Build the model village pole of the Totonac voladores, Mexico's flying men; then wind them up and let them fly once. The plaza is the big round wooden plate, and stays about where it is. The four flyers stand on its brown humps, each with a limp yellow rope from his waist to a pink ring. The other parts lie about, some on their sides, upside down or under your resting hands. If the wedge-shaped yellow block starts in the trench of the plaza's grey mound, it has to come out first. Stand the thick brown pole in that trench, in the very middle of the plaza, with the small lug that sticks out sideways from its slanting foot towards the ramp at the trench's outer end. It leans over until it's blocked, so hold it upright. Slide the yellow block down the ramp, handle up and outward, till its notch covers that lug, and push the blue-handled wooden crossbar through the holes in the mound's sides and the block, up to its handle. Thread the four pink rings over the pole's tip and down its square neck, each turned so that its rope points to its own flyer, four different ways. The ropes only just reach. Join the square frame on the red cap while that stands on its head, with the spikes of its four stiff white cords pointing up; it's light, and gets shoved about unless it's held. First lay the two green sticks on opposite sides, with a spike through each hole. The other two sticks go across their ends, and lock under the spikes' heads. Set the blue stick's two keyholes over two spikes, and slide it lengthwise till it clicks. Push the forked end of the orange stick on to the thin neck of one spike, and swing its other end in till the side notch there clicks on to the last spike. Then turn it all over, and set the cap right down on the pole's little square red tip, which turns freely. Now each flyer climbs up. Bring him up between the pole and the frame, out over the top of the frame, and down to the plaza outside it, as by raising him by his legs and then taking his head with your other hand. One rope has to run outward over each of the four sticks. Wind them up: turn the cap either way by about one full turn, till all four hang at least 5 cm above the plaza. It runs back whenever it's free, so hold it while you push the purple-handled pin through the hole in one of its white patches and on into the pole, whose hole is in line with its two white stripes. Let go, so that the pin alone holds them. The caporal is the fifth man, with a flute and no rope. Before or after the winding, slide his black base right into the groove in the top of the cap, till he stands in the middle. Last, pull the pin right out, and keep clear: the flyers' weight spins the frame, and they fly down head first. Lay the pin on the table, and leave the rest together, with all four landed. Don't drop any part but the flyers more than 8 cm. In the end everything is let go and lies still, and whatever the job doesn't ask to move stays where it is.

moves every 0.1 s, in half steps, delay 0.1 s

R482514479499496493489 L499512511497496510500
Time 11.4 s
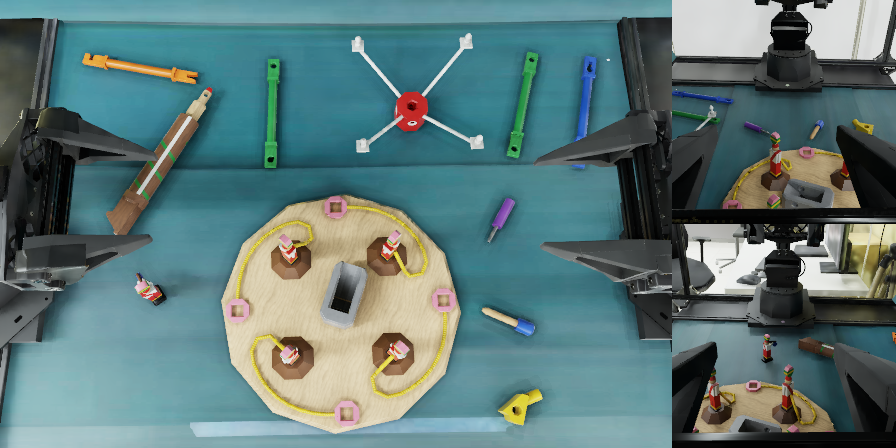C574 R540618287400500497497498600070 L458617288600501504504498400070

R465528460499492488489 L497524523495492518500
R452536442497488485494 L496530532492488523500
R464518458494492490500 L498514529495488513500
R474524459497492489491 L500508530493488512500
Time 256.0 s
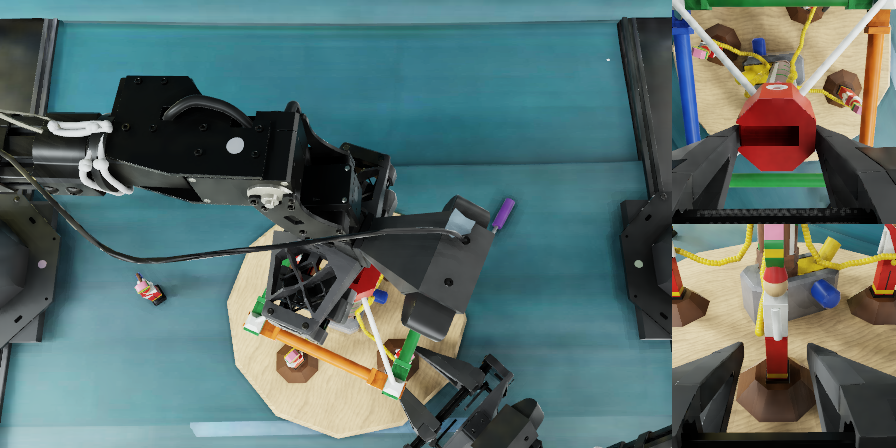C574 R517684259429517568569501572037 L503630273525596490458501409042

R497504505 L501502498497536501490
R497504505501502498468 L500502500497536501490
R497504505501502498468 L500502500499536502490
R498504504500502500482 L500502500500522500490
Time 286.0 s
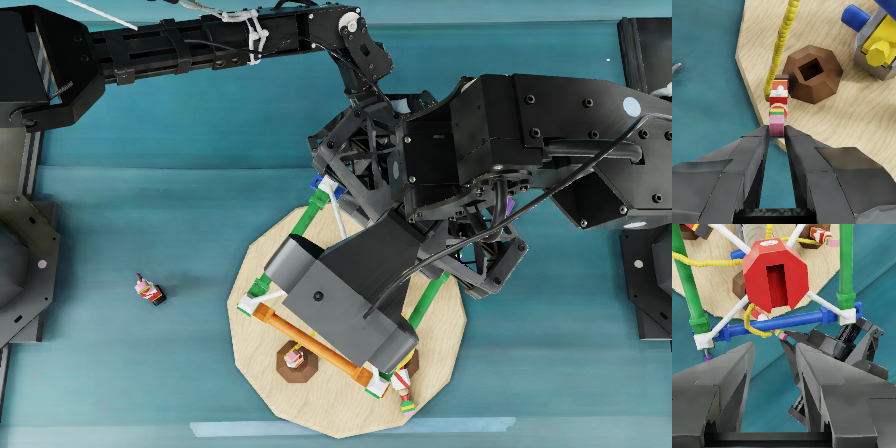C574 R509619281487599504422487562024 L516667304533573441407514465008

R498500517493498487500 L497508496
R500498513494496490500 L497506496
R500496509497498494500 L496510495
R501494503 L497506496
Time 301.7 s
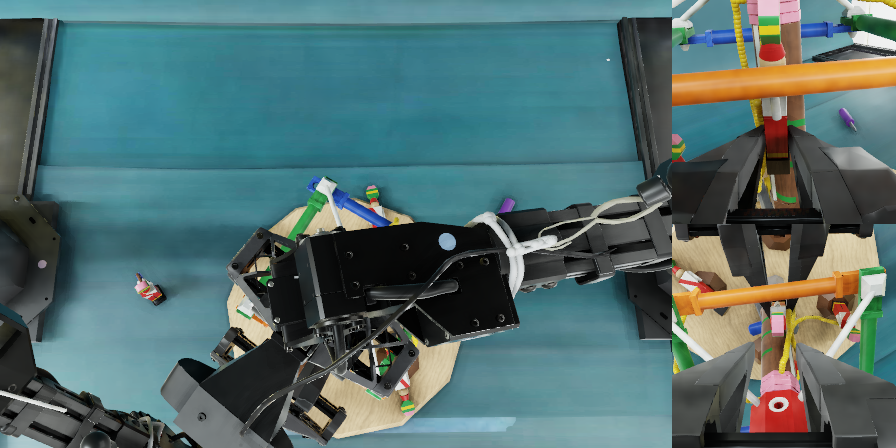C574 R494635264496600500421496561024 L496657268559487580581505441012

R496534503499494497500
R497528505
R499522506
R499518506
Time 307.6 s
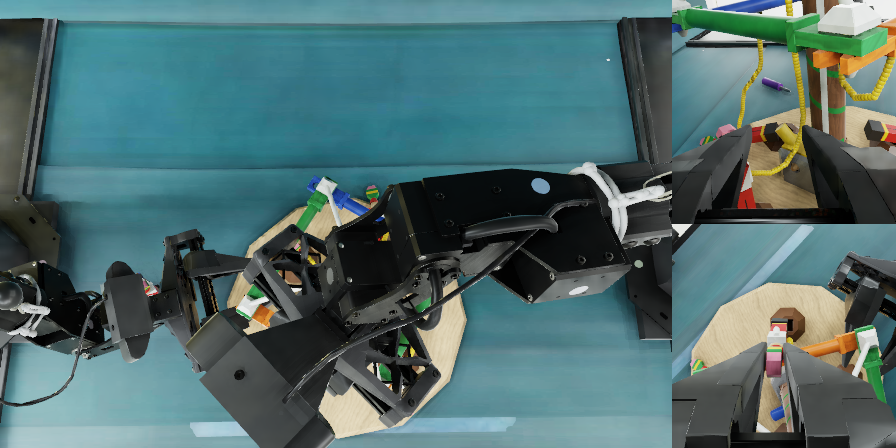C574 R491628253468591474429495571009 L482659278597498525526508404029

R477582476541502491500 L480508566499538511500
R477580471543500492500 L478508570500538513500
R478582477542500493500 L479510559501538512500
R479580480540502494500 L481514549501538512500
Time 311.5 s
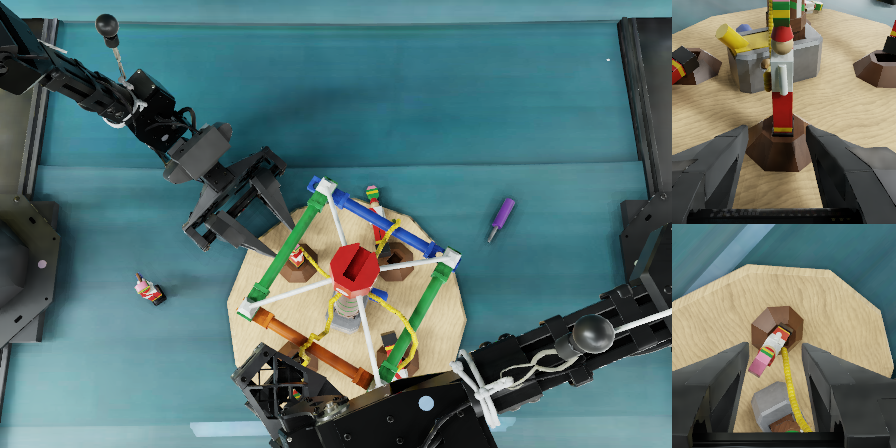C574 R486666247475596511428474565032 L483681292574516435434500425034

R503472486 L517504482
R504448475 L512504491
R503452477 L507502495
R506452485496514500500 L505500498
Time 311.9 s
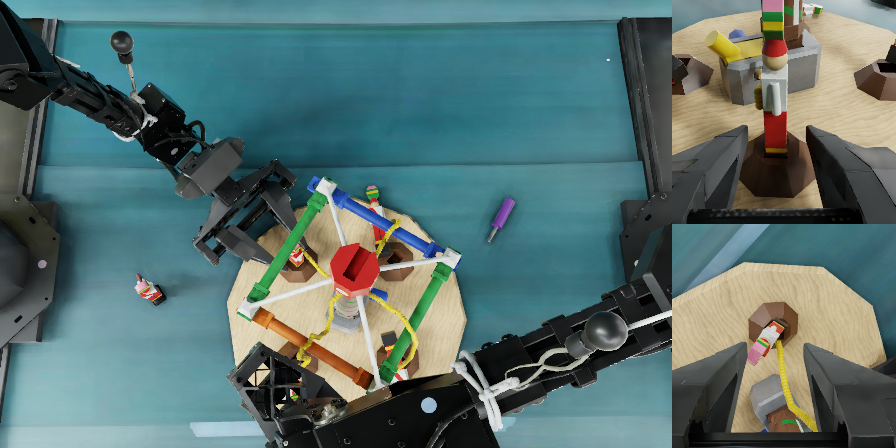C574 R485661246475596511429474565033 L486682289574516435434499425034

R508448502494530499500 L504500497
R506440515492538498500
R506438522490540497500
R505442528490540497496 L501498498501502498472
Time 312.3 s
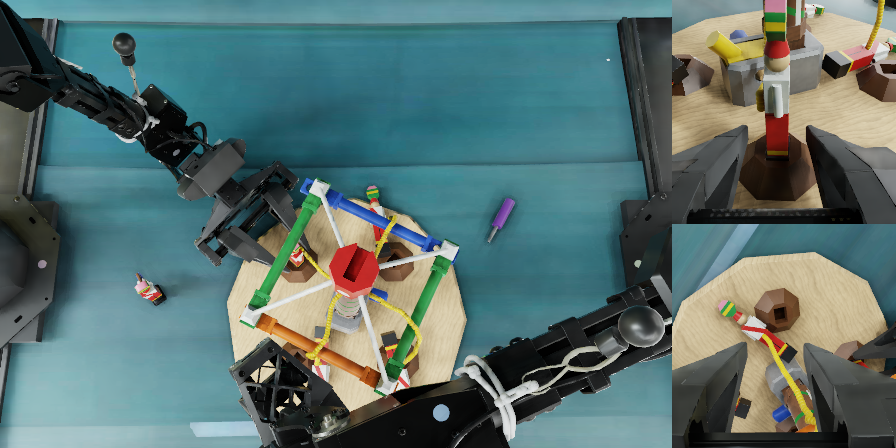C574 R487651246477597512442476578033 L486683289574516435435499424034

R505444532489540499500 L501498498501502498472
R508448536489540499500 L501500498503502499485
R508450541489542499500 L500500500501500498495
R507452545489542499500 L500482500500500500495
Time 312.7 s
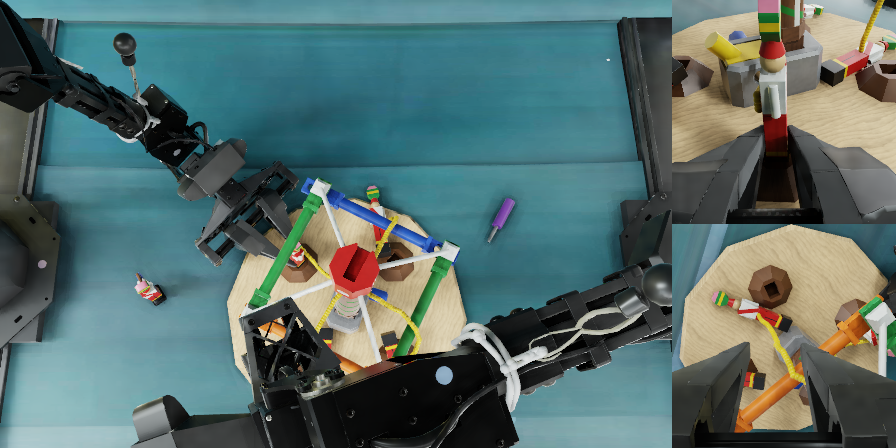C574 R488641252481597511464482592030 L486682289574516435434499425012

R507454549488542496500 L498464499500500500495
R509458550488540496500 L500444500
R508460552490540497500 L498432499500498496490
R508460552489540499495 L510436485491488486490
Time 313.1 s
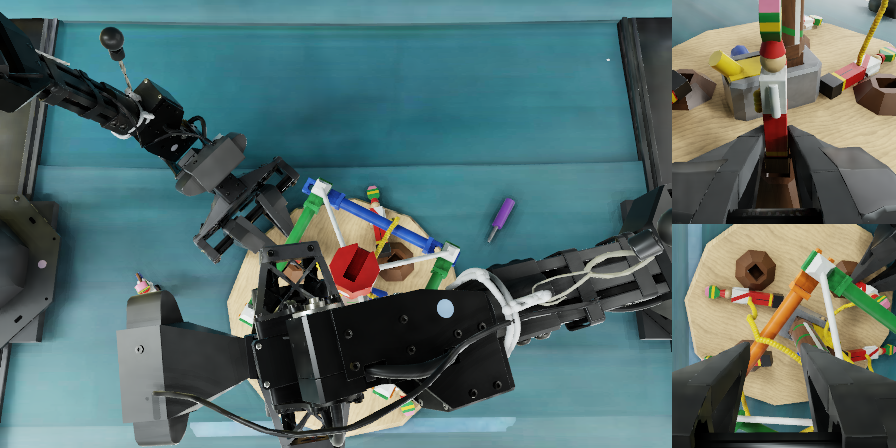C574 R489633260485598509490489599030 L487677289574516435434499425012

R509462550489540499495 L521444470485480478490
R510464553490540497500 L531456451481476472490
R509468550490540497500 L536464442479474471490
R509480550488540496500 L527462455482478479490
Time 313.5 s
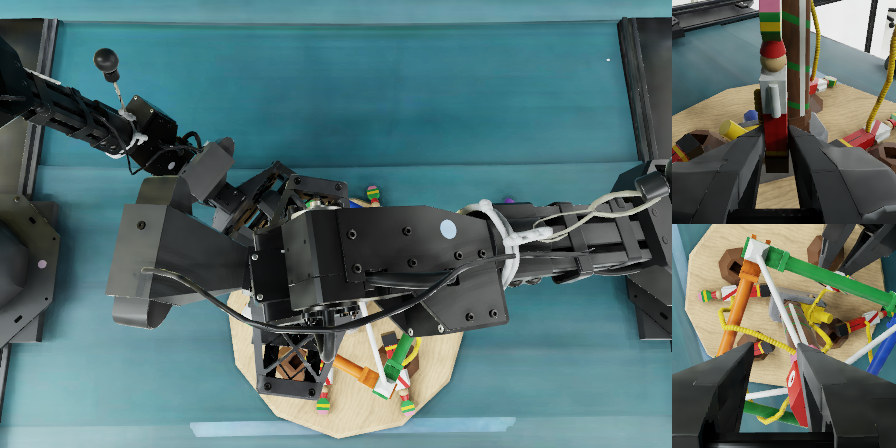C574 R490626269487599507516495599025 L491668283582500443443502418011

R509488546490540497500 L516452470486484488490
R507512542490538497500 L505446491494490494490
R504528534492532498500 L499440502497496496490
R507526524493526501500 L496448503
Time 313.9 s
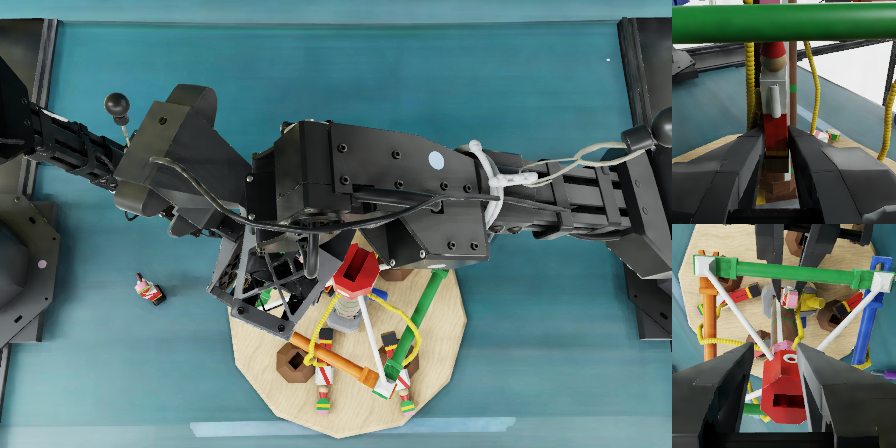C574 R491626277491600504541500591025 L495661277586490450450500414011

R510516515495516502500 L495468502
R508510507497508501500 L495484502
R505510503 L495492502
R505506503 L495494502
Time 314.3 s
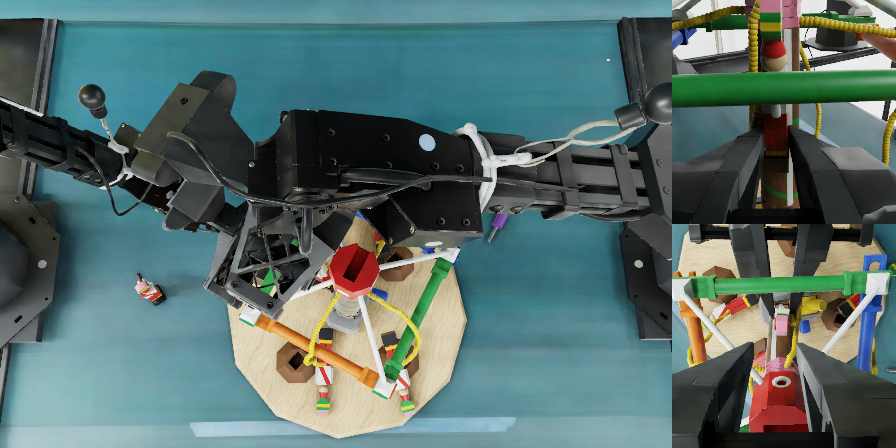C574 R491632280492600502550502587025 L495656278586490450450500413012

R506504501497502501500 L493494501
R507502504 L493494501
R507504504500504500500 L495496502
R507498504 L496498503
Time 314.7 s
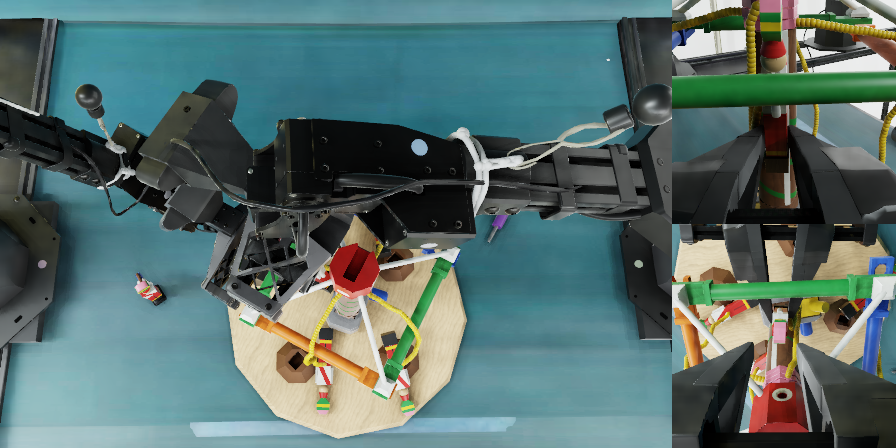C574 R491635280493600502551502586025 L494656277586490450450500414012

R506490501 L500498504
R506488501
R506488501 L500498504
R508488502
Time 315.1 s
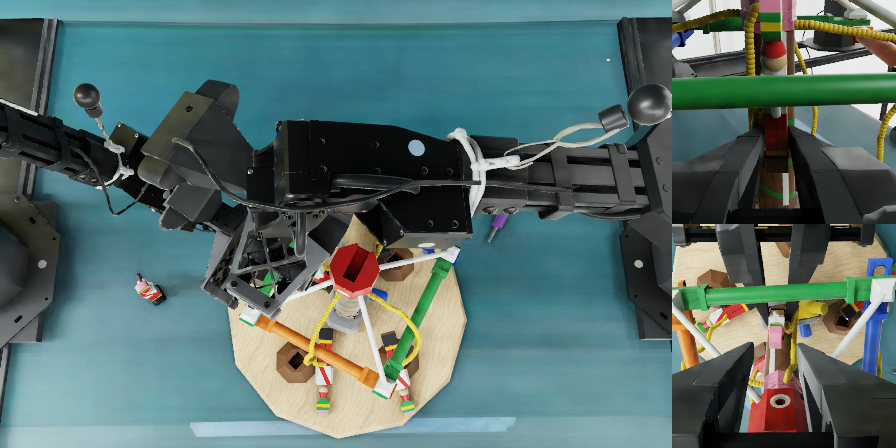C574 R491636280493600502552502586025 L494656277586490450450500414012

R507488499
R504490500
R503494499
R503496499
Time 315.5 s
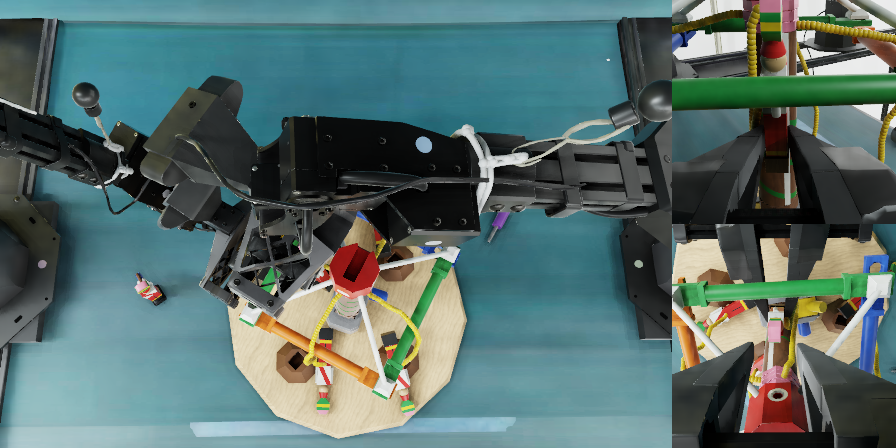C574 R491635280493600502552502586025 L494656278586490450450500413012

hold
hold
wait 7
R499516497
R499526497499500502500
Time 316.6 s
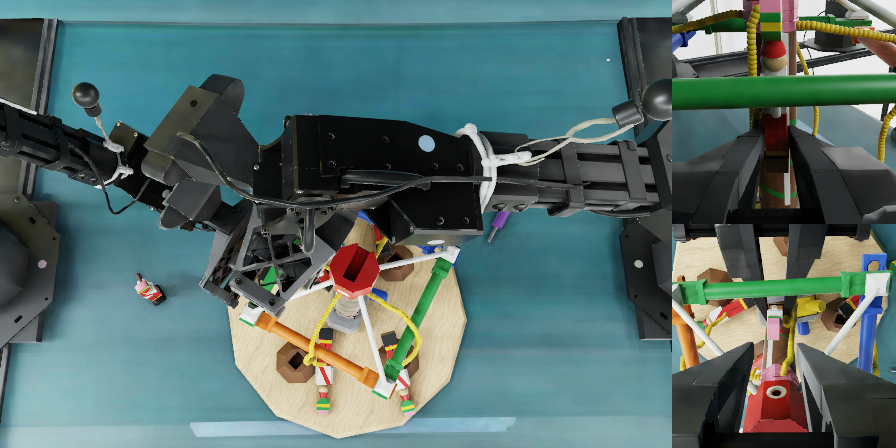C574 R492635281493600502552502586025 L494656278586490450450500413012

R498532495
R498526495501502503500
R497520496
R497518494
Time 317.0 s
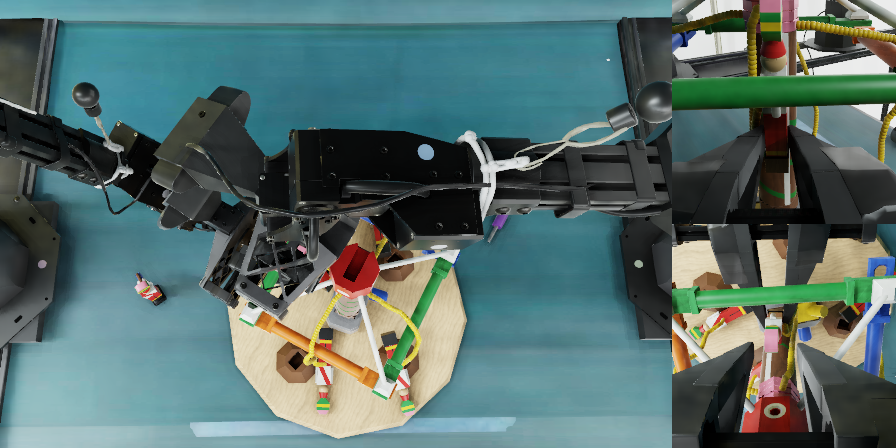C574 R492639281492600502552502585025 L494656278586490450450500413012

R497518496
R497514496
R496514495
R497514496
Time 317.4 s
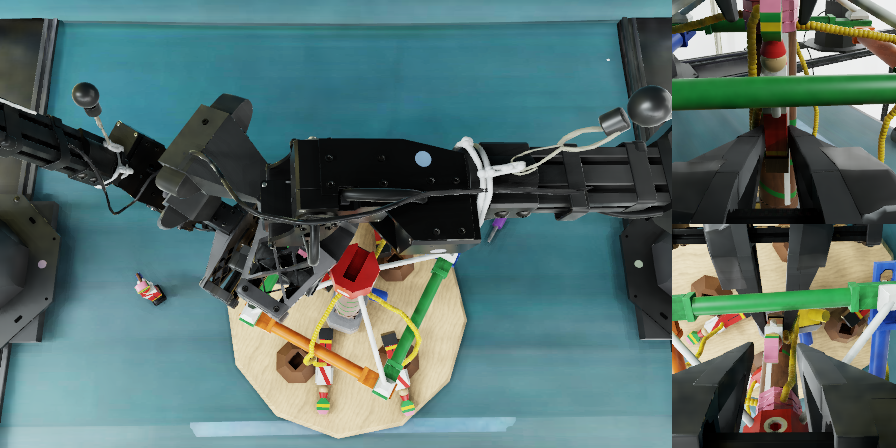C574 R491642281492600503552502585025 L494656278586490450450500413012

R497512496
R497506496
R497504496
R497502496
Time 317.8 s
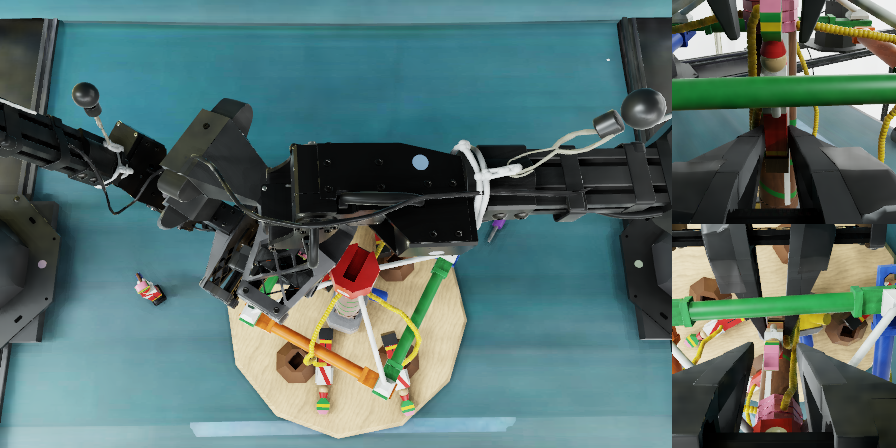C574 R491644281492600503552502585025 L494656278586490450450500413012

R497500496
R497502496
R499500497499500502480
R498500499499500502480
R500502500500500500492
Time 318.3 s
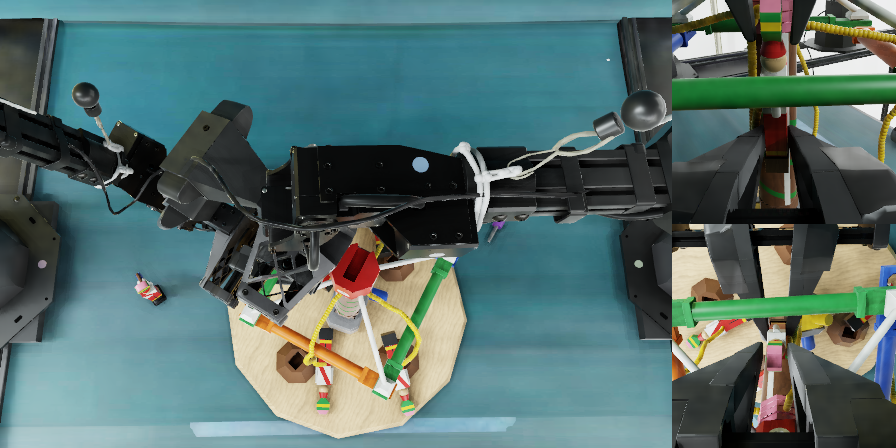C574 R491644280491600503552502585011 L494656278586490450450500413012

hold
hold
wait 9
L501500498500500500514
L500500500500500500514
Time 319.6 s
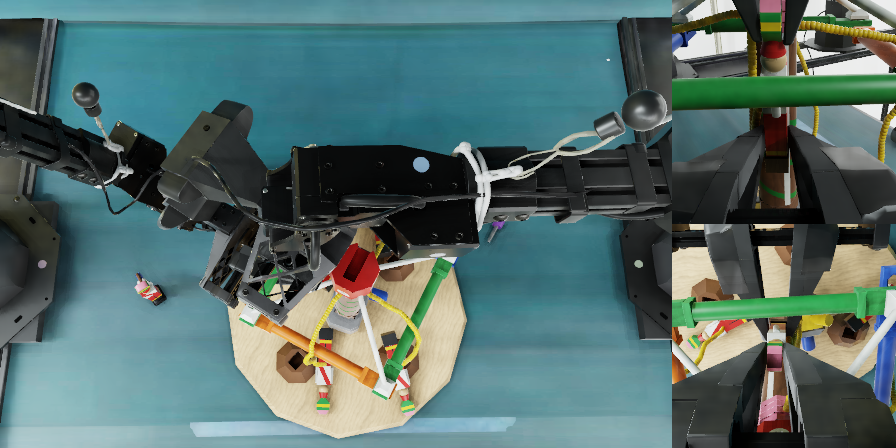C574 R491644280491600503552502585009 L494656278586490450450500413013

L500500500500500500511
hold
hold
hold
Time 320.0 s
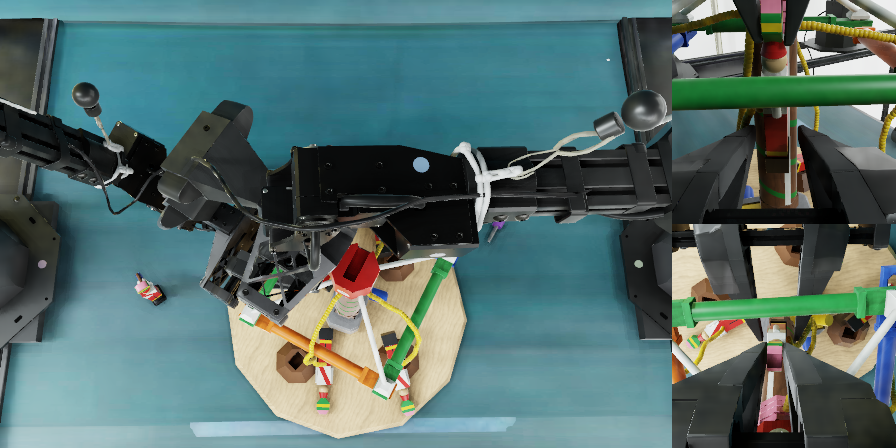C574 R491644280491600503552502585009 L494656278586490450450500413025

hold
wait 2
R504468502501492510500 L480502512
R506440506506484519500 L460506524
R506434506506484519500 L459506526
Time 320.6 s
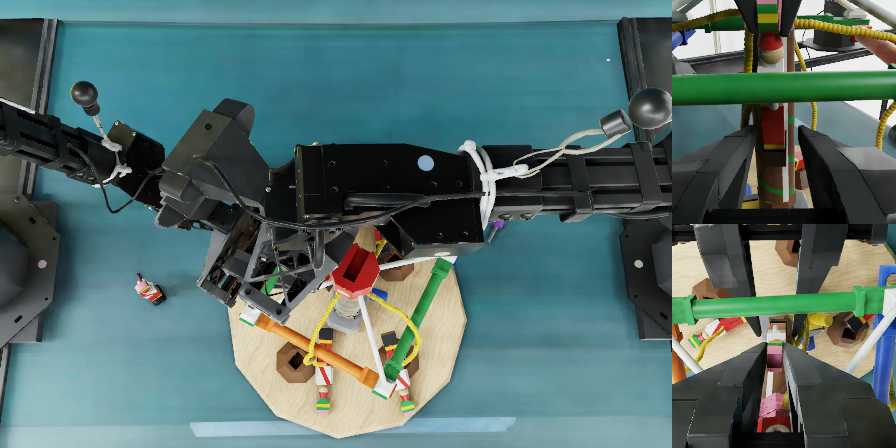C574 R491642280489599503551503586009 L492656278586490450450499414025

R508432507507482520500 L448508529
R509434509506480522500 L436514527503500499500
R507434508506482522500 L436514527
R507436508507482520500 L441498500519498499500
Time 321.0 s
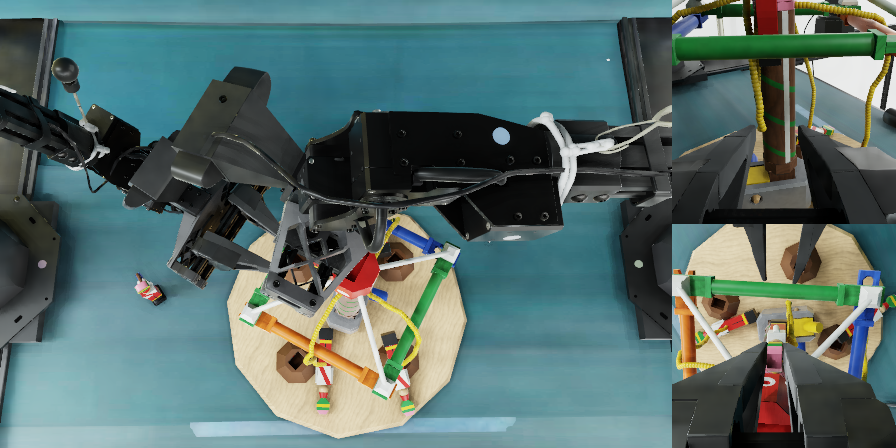C574 R493630281475597504540506591009 L483657284586489451450500413025

R506432510507482520500 L443484467533498498500
R504446509507484517500 L446476444541500495500
R502460508504488514500 L448478436543500496500
R483486514502494517500 L453480436542502493500
